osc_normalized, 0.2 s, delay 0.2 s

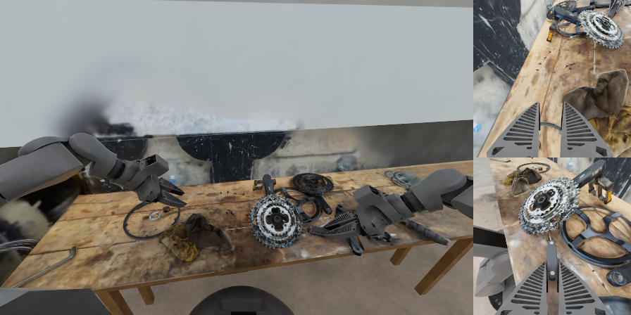R 204 -288 21, 21 64 -74, 95 -31 0, 19. L 289 226 96, 39 -49 -78, -90 -36 -23, 42. Base. Camera -233 22 570, 86 0 -50, 0 -100 0

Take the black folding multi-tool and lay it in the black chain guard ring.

[-0.020, -0.084, 0.054, 0.003, -0.001, -0.004, 0.84, -0.060, -0.133, 0.051, 0.011, -0.050, -0.088, 0.28, 0.000, 0.000, 0.000]
